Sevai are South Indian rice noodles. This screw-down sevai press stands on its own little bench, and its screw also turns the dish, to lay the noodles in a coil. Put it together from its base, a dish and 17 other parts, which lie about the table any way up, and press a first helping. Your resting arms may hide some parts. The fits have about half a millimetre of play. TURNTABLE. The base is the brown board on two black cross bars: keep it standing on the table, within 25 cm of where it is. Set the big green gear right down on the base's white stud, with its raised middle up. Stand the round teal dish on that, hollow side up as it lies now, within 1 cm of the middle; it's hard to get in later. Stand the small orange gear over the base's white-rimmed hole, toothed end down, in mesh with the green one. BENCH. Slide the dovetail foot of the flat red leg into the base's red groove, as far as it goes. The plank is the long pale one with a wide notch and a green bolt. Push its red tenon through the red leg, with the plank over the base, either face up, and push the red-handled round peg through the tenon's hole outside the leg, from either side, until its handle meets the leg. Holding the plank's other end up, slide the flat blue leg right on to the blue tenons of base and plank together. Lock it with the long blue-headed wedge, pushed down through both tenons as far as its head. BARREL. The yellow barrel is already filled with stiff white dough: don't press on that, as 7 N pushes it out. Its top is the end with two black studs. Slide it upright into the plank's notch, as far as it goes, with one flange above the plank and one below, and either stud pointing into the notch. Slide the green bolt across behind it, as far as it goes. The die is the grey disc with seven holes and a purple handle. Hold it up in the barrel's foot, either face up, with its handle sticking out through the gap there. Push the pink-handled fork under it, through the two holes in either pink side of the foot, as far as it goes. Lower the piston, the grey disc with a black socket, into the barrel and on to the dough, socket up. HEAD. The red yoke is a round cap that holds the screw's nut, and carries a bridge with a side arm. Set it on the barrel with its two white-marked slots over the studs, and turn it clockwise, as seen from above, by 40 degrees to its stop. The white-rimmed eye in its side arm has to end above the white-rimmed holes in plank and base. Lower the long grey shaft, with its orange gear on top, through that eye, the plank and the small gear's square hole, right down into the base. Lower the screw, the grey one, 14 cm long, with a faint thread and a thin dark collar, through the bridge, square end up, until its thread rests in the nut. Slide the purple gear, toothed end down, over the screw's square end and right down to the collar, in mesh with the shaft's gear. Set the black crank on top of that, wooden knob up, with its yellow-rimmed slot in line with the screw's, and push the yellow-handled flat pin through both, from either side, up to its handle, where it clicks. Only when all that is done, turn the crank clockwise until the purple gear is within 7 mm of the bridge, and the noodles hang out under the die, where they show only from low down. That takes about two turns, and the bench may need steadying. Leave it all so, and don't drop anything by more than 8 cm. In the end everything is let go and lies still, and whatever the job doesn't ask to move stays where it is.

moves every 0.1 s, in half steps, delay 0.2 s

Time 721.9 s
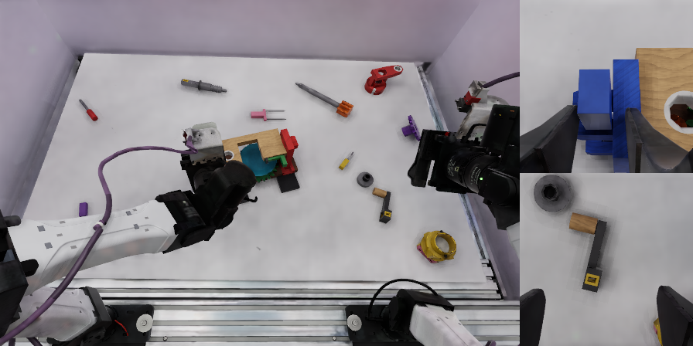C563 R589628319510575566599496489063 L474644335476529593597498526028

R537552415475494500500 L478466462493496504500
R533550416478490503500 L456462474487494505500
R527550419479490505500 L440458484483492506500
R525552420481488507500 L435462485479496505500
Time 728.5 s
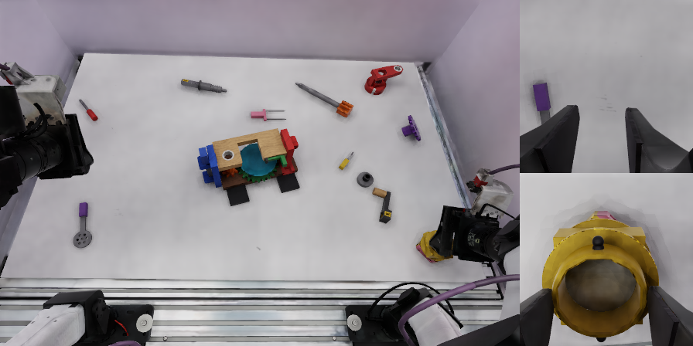C563 R610662294505587549599500489051 L419624322494572569600500509028

R500498500500500500460
R500498500500500500460
R500486500
R500476500
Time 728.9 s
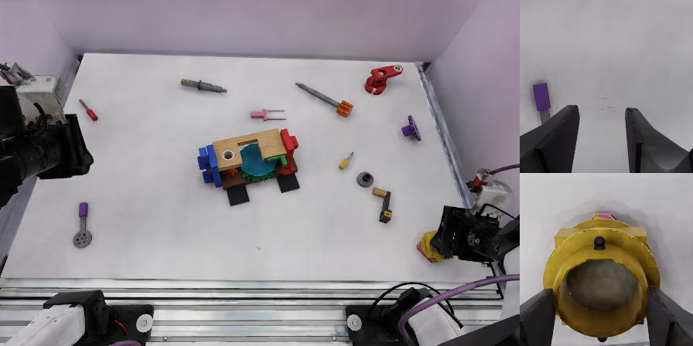C563 R610662294505587549599500489050 L419624322494572569600500509028

R500458500
R500442502
R500436500
R495438497
R492460494
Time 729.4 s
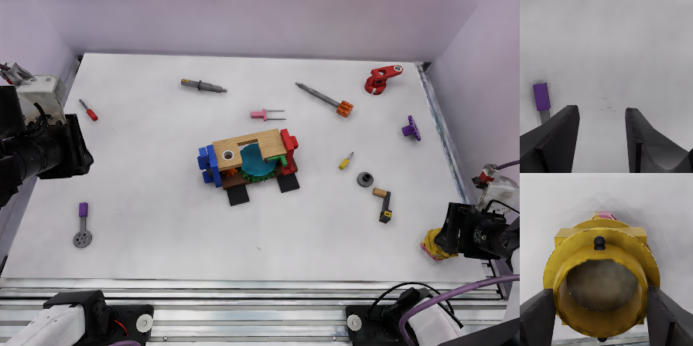C563 R611657295505587549599500489050 L419624322494572569600500509028

R490478492
R490490492
R492492494
R497490497
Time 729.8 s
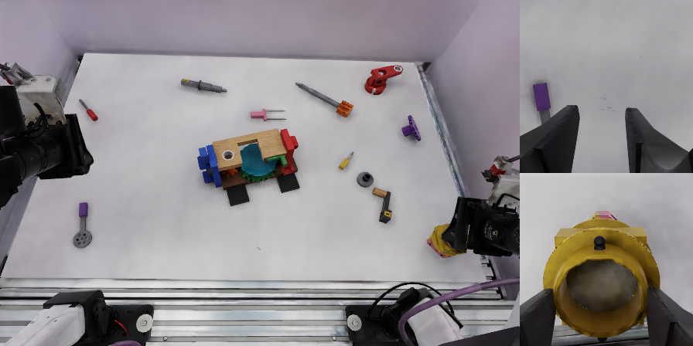C563 R611652295505587549599500489050 L419624322494572569600500509028

R500490498
R502490501
R502494501
hold
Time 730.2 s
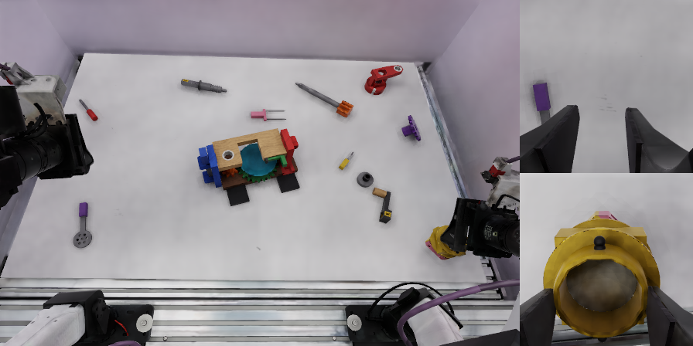C563 R610651294505587549599501489050 L419624322494572569600500509028

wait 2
R483500506498496500490
R466500511
R438498517495492503490
R420498520493492504490
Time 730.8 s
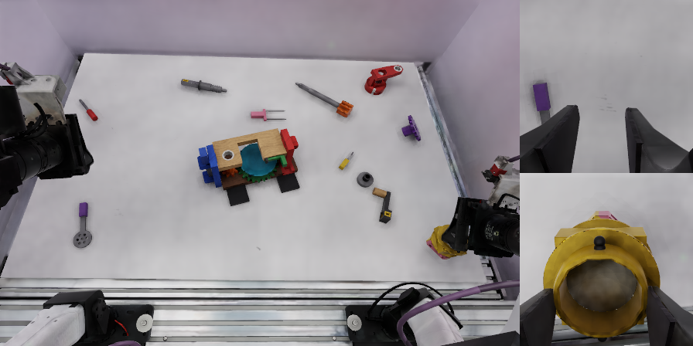C563 R609651294505587549599500490050 L419624322494572569600500509028

R429504511491496506490
R428506509489500505490
R430508507488504503490
R423506513488502503490
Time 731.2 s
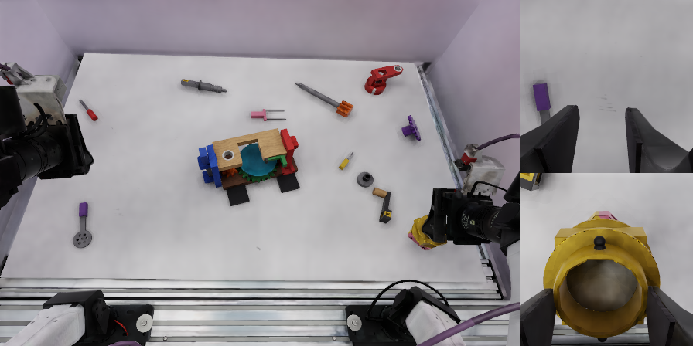C563 R598649299500587548600501500050 L419624322494572569600500509028

R419504514490502502490
R423502515490506500490
R427498520491506498490
R426496525493506498490
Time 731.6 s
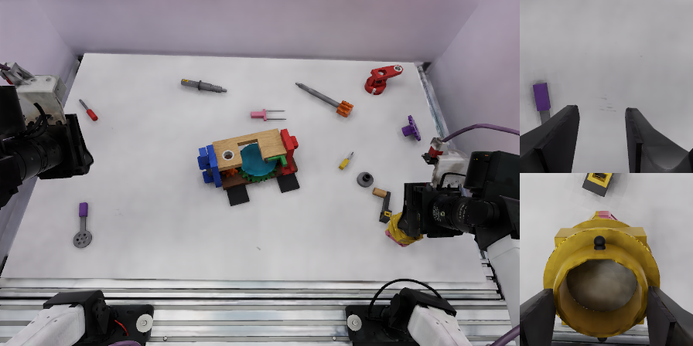C563 R584649301495590544600502506050 L419624322494572569600500509028

R426498526495508497490
R428498526497508497490
R427496530499508496490
R427494537503506495490
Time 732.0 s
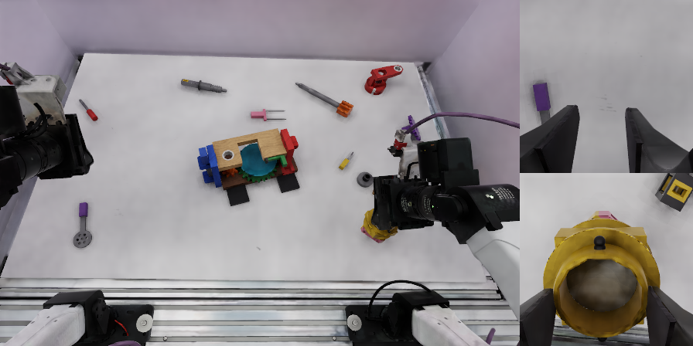C563 R570648303492591540599503512050 L419624322494572569600500509028

R425494539505506495490
R421494540507504494490
R420494542509504496490
R422492544511504495490
